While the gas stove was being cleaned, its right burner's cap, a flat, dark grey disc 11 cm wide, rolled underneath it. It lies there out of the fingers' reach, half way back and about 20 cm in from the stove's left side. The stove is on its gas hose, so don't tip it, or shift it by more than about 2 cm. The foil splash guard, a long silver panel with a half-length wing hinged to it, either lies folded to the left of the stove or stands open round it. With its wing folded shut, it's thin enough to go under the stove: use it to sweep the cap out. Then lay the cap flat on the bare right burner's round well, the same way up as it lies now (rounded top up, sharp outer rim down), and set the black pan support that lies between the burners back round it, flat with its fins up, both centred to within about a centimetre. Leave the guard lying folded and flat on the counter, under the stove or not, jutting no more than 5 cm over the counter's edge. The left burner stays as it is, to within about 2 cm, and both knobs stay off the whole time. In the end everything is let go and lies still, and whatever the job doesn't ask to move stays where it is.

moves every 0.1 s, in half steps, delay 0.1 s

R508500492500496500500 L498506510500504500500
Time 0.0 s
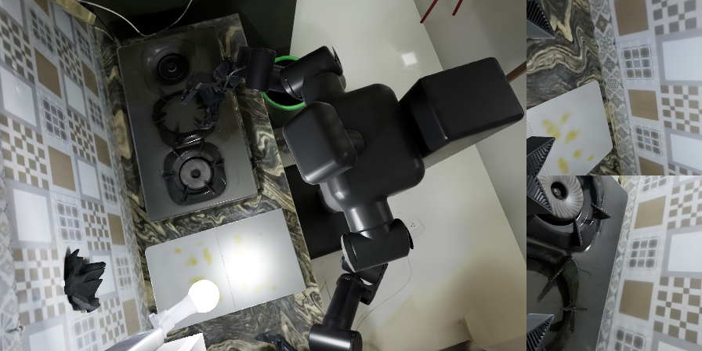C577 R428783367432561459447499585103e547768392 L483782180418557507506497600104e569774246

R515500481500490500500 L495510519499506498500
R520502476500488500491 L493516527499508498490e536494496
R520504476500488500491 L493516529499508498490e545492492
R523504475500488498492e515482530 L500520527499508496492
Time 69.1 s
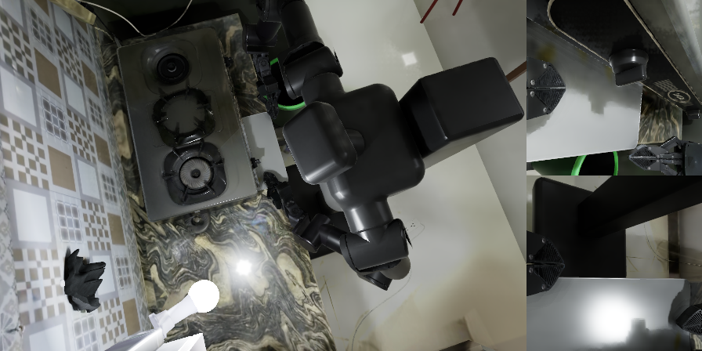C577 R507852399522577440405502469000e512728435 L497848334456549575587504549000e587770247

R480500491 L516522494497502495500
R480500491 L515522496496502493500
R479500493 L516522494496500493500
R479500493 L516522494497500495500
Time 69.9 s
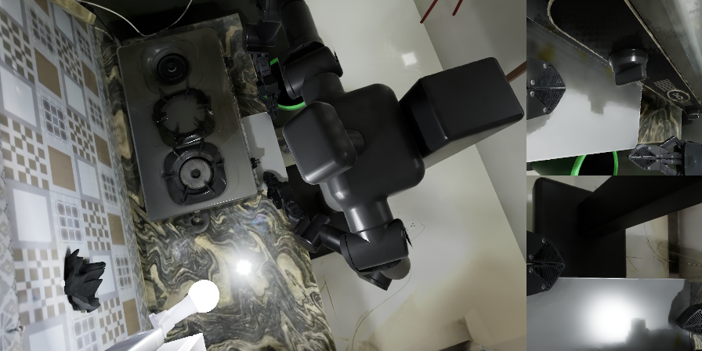C577 R507851399522577440405502469000e512728435 L497848334456549575587504549000e587770247

R480500491 L516522494497500495500
R480500491 L514522493497500495500
R479500493 L516522494497500495500
R479500493 L516522494496502493500
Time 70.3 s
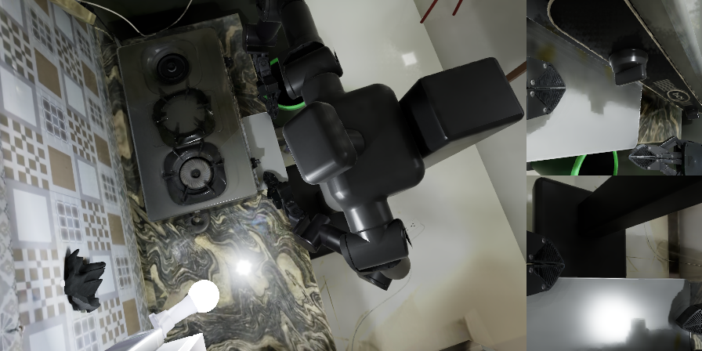C577 R507851399522577440405502469000e512728435 L497848334456549575587504549000e587770247

R480500491 L514522493496502493500
R480500491 L514522493497500495500
R479500493 L514522493497500495500
R479500493 L514522493497500495500
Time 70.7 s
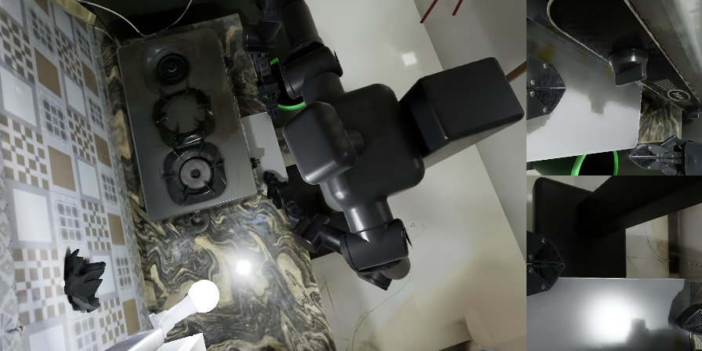C577 R507851399522577440405502469000e512728435 L497848334456549575587504549000e587770247

R480500491 L514522493495500495500
R480500491 L514522493495500495500
R481498493 L518510492496500493500
R481494493 L521500489498500493500
R483492492 L521494489
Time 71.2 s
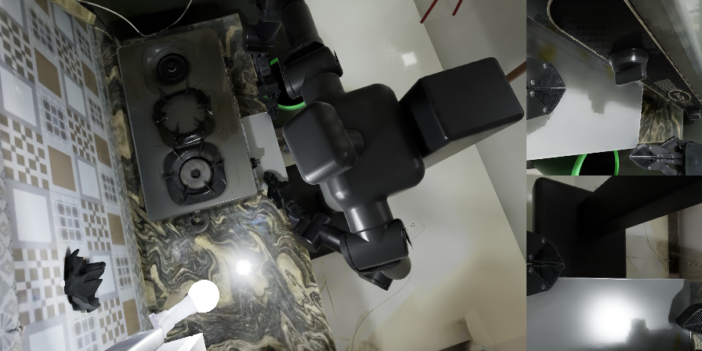C577 R507851399522577440405502469000e511728436 L498848334456550575587503549000e588770247

R487492495 L512486486
R491490496 L508478483498500500500
R495490497 L504470484
R499490498 L503466488
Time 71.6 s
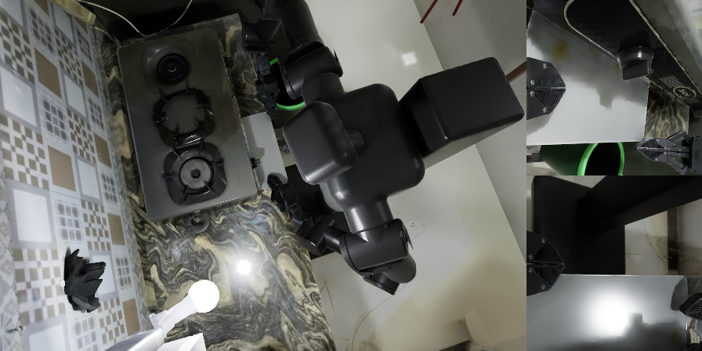C577 R505850398520577439405501470000e511726436 L502846330458553574587502549000e592767244

R499490498 L503468486500500500500
R498490500 L501470488
R500492498500500500514 L500474484
R501492496500502500507 L501480478500500500500
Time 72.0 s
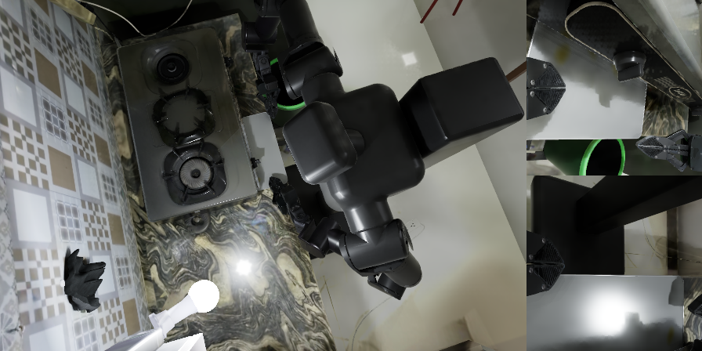C577 R506848398520577439405501470001e510723437 L503842327459554573588501548000e595765241

R501490494500502500505 L502484476
R505490497 L499482477500498500500
R507490498 L500484475498500500500
R507492496 L500482475
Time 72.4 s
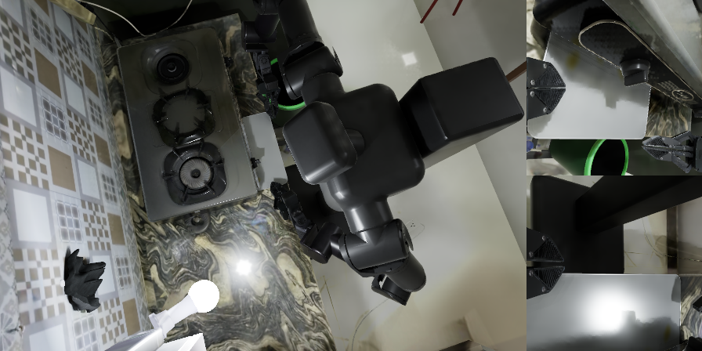C577 R506846397519577439404500470005e509721438 L505841321460557572587501548000e597763237

R507492496 L500482475500500500500
R505494497 L499486485e511492498
R505494495500502498508 L495488486500498500514e510494500
R506492493500504500508 L494486482500498500508
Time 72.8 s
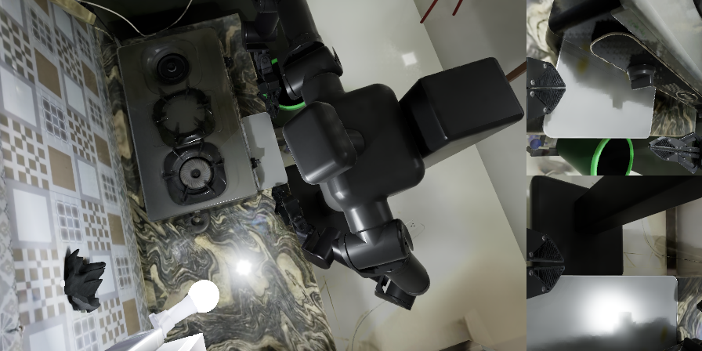C577 R506844397519577439404500471005e508718438 L506840316461559571588500548001e599761235

R508490492500504500507 L494486476500500500506
R510492492 L494488472498500501500
R509492490 L494488474498500501500
R507492489 L495488476498500500500
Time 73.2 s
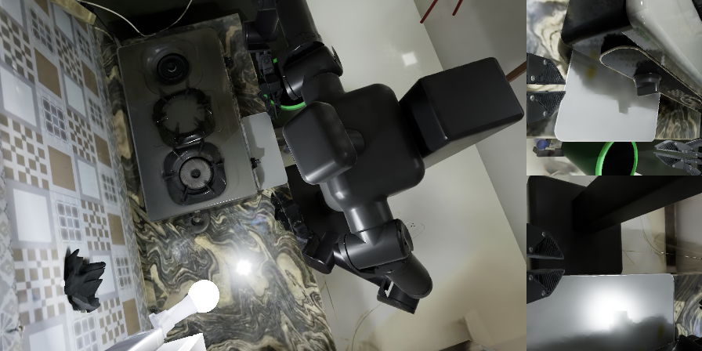C577 R507843395518577439404500473012e507715438 L506839310461561569587500549007e599759232

R506492491500502500500 L494488476
R507494489500504500513 L484490480500500500526
R509494488500504498513 L478492482500500500526
R508494485500504498510 L469490484500500502519
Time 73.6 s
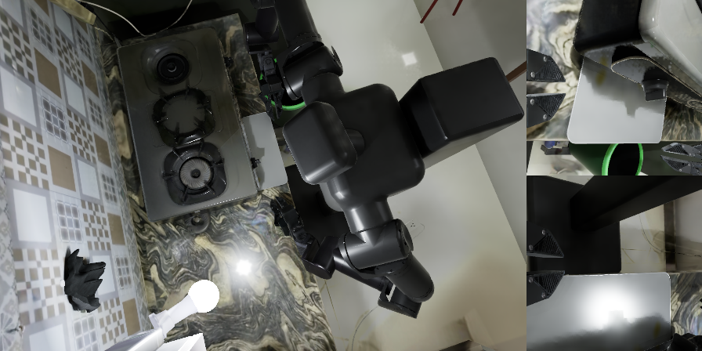C577 R508841393516577439403500474018e506713439 L506839305463563568587499548019e599758230

R506496485 L467492482499500504507
R508496483500504500500 L467492482
R506494485 L470494480500500502500
R509494488500504498500 L471494485
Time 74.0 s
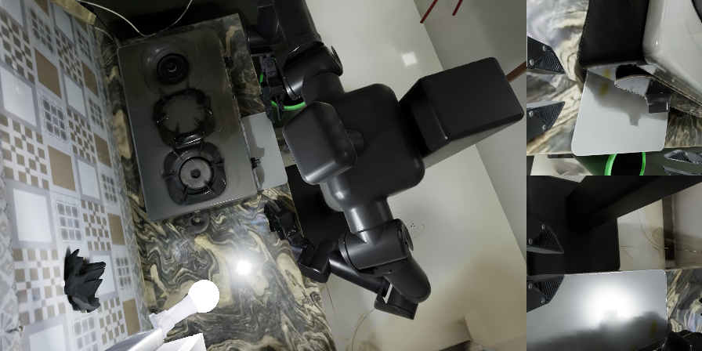C577 R509840390515578439403500477025e505711439 L502839301463564567588500548032e597759229

R505496487500504498514 L468494486500502502536
R508498485500504498514 L466494488500502502536
R506498485500504500511 L462494487501500502526
R508496485 L462494489501500502510
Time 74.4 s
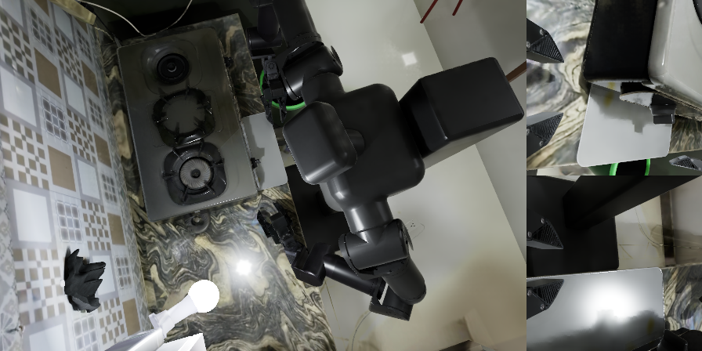C577 R509840388513578439402500479036e504710439 L498840297465565567588499547062e594761228

R508496485500504500500 L462494489
R506496485 L461492491e481514510
R508496485500504498500 L464494489500500502500e481514510
R505498489 L465492492
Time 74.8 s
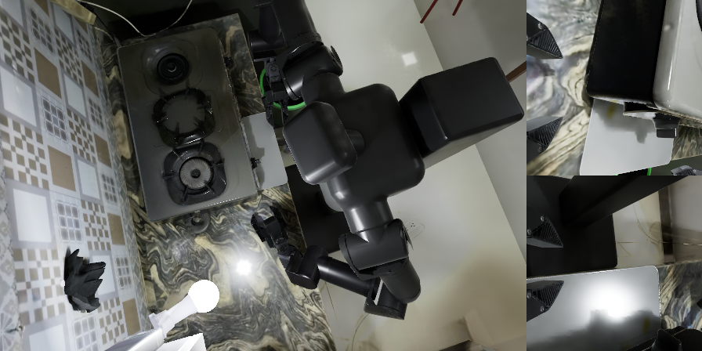C577 R510839385512578438402500482039e504709439 L493841294465566567588499547067e590763228

R505498487500502498514 L465492493501500504529
R505498487500504500515 L463494493501500504529
R506496485498504500511 L463494493501502502522
R508496485 L463492493501502502508
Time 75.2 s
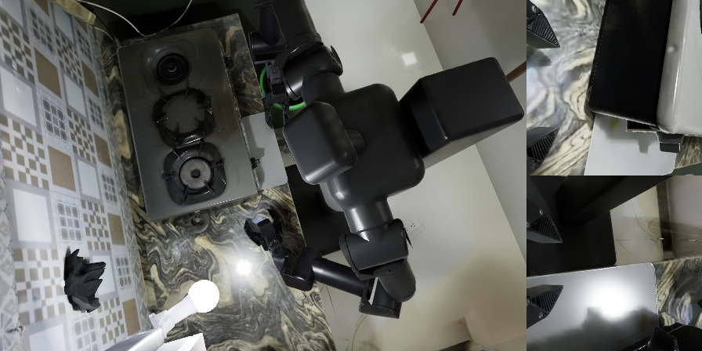C577 R511838382510578438401500484051e503708439 L488842291466567566588499547092e586764228

R506498485500504500500 L461492493
R506496485 L462494495
R508496485500504498500 L462494495501500502500
R505498487 L467492498
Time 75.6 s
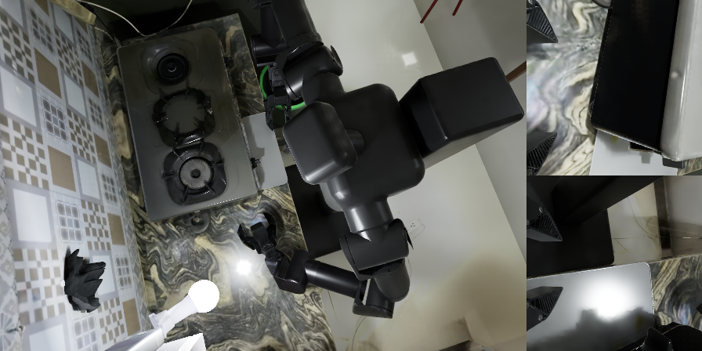C577 R512838379509578438401500486053e503707439 L482843288466568566589499547097e582766228

R505498487500504500515 L467490500501502504507
R505496487500504500515 L465492502501502502507
R508496485500504498511 L461492501501500502506
R506498485 L459492500
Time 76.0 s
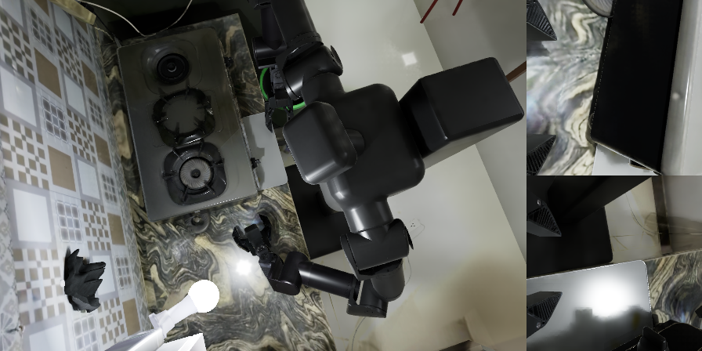C577 R512837377507578438401500489065e503707438 L477844287467568565589499546101e577767228

R506496485500504500500 L460492503
R504496484 L460492503
R508496485500504498500 L460492503
R505498487 L466490504
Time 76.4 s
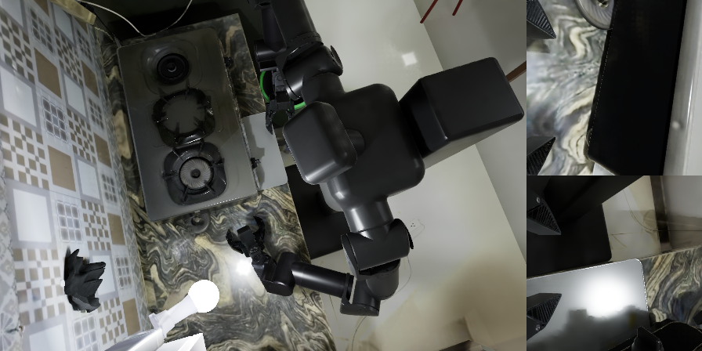C577 R513837374506578438400500491067e503707438 L472845285467568565588499547103e572769229

R507498487500504500514 L464490506
R505498487500504500514 L464490506
R508496483500504498511 L460490505
R506496483500504498505 L460490505
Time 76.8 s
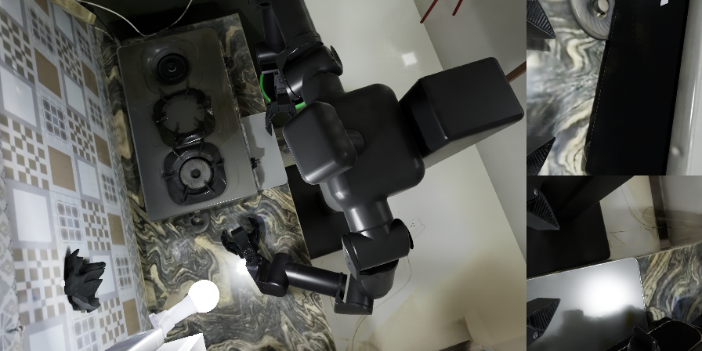C577 R513836371504579438400500493079e503707438 L467846284467568565588499547103e567770230

R506496485 L459490507
R505496487500504500500 L459490507
R504496484 L459490507
R507498487 L464490506
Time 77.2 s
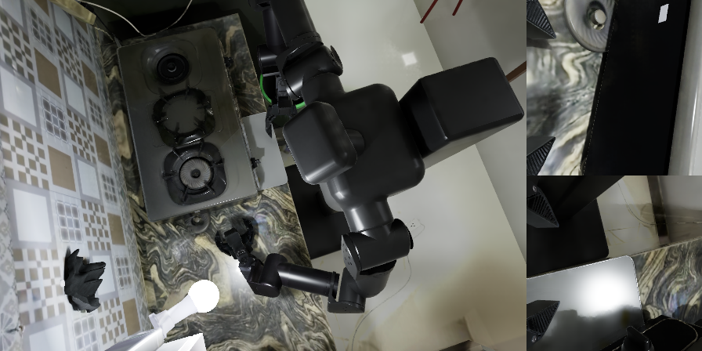C577 R514835369503579438400500496081e503706438 L461847283467568565588499547103e562771231

R505498487500504500512 L464488506e473506516
R503498486500504500512 L462490505e471506518
R508496485499504498510 L457490506
R506498485 L458490504
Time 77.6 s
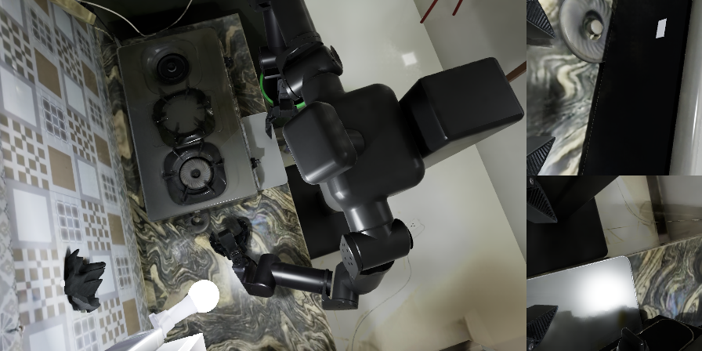C577 R515835366502579438400500498091e503707439 L455847283467568565588499547103e557771233

R506498485500504500500 L458490504
R506496485 L460490505
R508496485500504498500 L460490505
R505498487 L464488506
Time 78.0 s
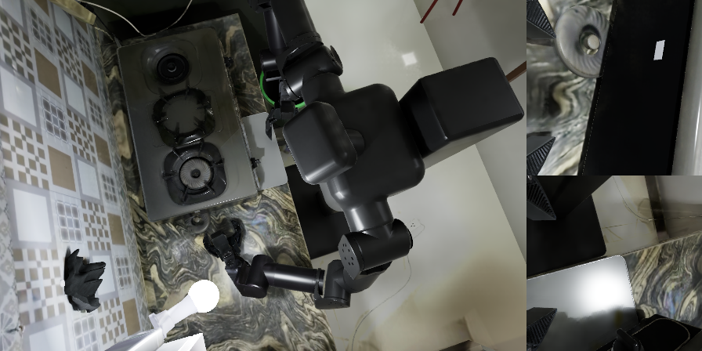C577 R515834364500579439400500500094e503707439 L449848282466568565588499547103e551771234

R505498489498502500507 L464488506
R504498491500502500507 L464490506
R504498491500502500506 L466490506
R504498491 L467490508
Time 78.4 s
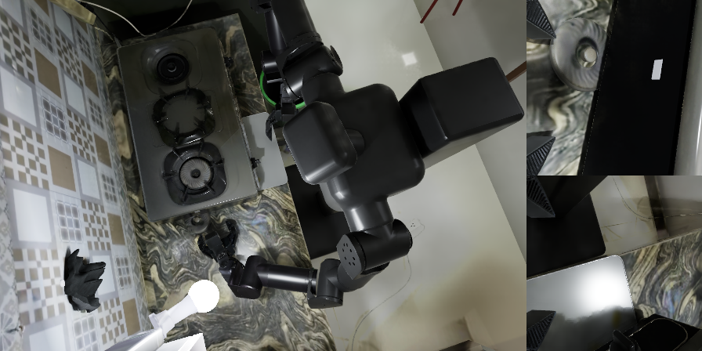C577 R516834362499579439400500501099e504707439 L444849281466568565588499547103e545771235

R504500493500502498500 L469490509
R504498493 L469488507
R504498493 L472488506e473490493
R501498494498502500500 L473488508e475490492
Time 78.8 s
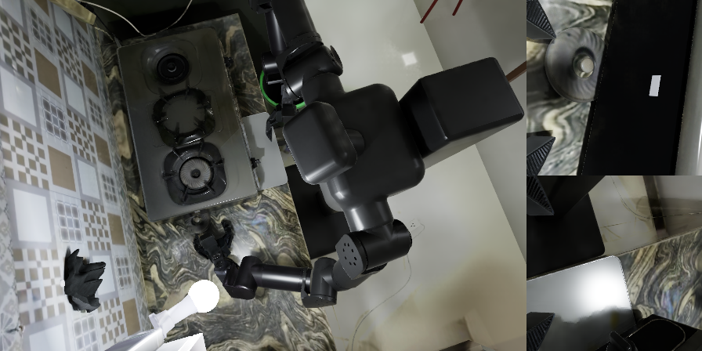C577 R516834361499579439400501502101e504707439 L440849281466568565588499547103e541770236

R501500494 L477490503
R503500495 L479490503
R503500495 L480488507
R503500495 L479488509
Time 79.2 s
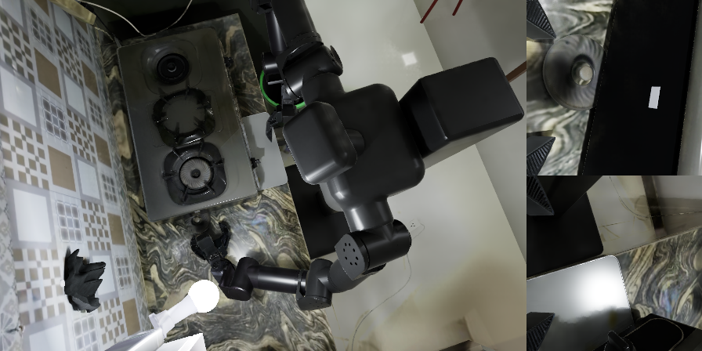C577 R516834360499579439400500502101e504708439 L438850280466568565588499547103e537768235

R503500497 L483486510
R501500496500502500500 L483486510
R501498494 L483488510
R503498495 L481488510e481490493
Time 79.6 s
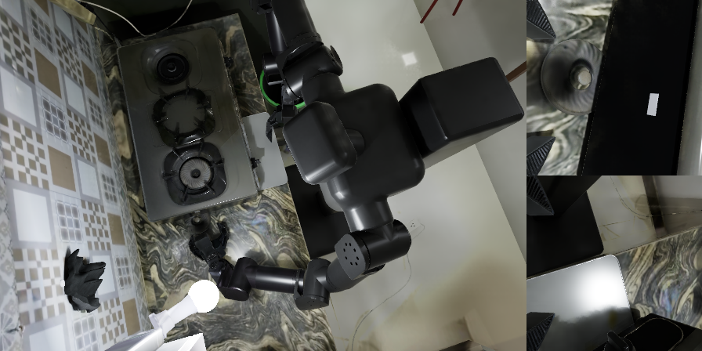C577 R516834360498579439400500503101e504708439 L436850279466568565588499547103e535768235

R503500497 L481488510e479490493
L481490502
R503500497 L481490504
R501500496500502500500 L480488507
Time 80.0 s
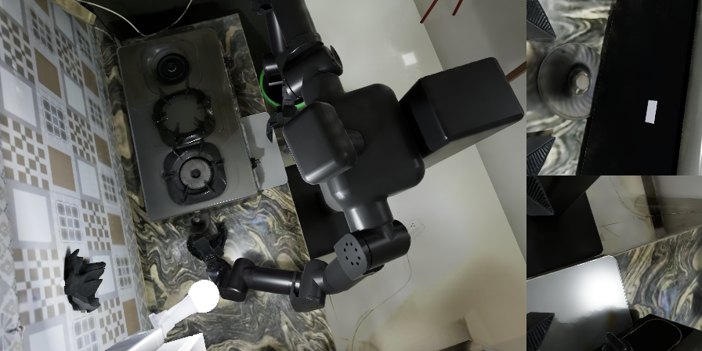C577 R516833359499579439400500503101e504708439 L434850279466568565588499547103e533767235

R501500494 L479488511
R503500497 L483488510
L487486511
L489486510
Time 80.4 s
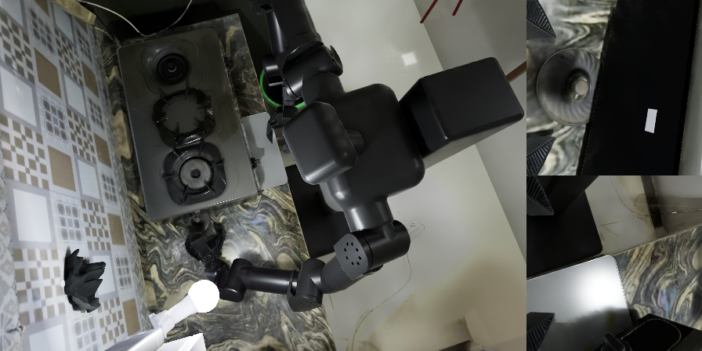C577 R517833359498579439400500504101e504708439 L433850279466568565588499547103e530766235

L491488510
L491488510
L491488510
L494490509
L497494505
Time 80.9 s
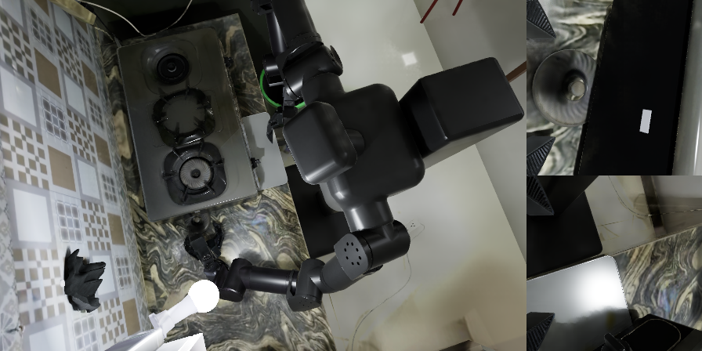C577 R517833359498579439400500504101e504708439 L432849280466568565588500547103e530766235

L497496503
hold
hold
hold
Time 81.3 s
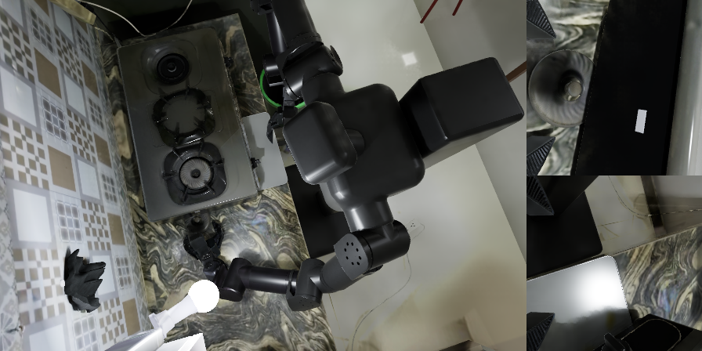C577 R517833359498579439400500504101e504708439 L431848280466567566589500546103e530766236

hold
L499506506
L495512511
L493512513
L491510510
L494506507
